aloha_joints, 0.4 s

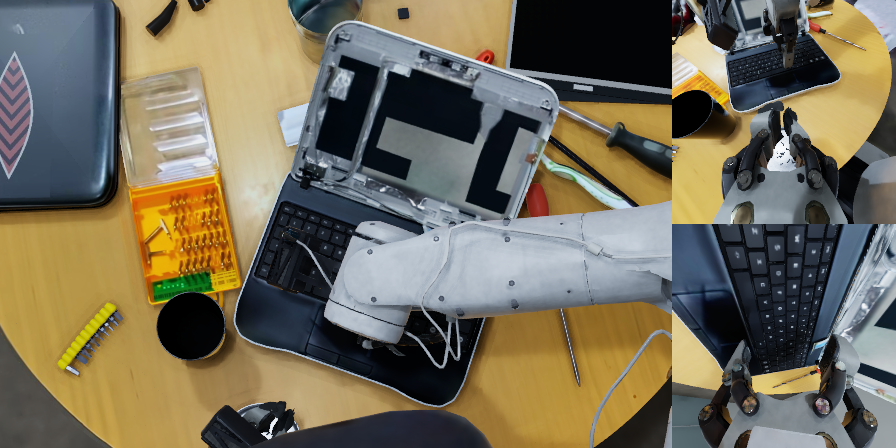R joints -2 -59 -20 -106 -21 26 74, 355 -114 46, 16 -10 -98, 83 -52 19, 99. L joints 129 -73 -74 -127 100 -27 -6, 224 38 88, 58 -71 -39, -78 -62 -4, 0. Camera 177 -14 1248, 21 -5 -98, -22 -97 0
[2.254, -1.280, -1.288, -2.212, 1.748, -0.477, -0.106, 0.00, -0.039, -1.031, -0.347, -1.848, -0.368, 0.445, 1.295, 0.83]

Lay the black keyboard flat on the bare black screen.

[2.254, -1.280, -1.288, -2.212, 1.748, -0.477, -0.106, 0.00, -0.042, -1.031, -0.354, -1.839, -0.370, 0.444, 1.284, 0.84]
